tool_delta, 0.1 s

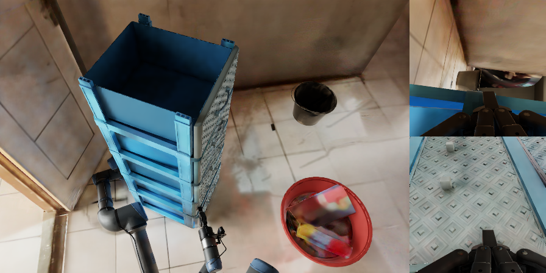R 17 1532 520, -23 6 97, -3 100 -7, 0. L -289 1607 1009, 77 7 64, -4 -99 16, 0. Camera 1845, 2 84 54, 100 -3 0

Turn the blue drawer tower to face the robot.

R483500499501504500499 L494499524500493500500
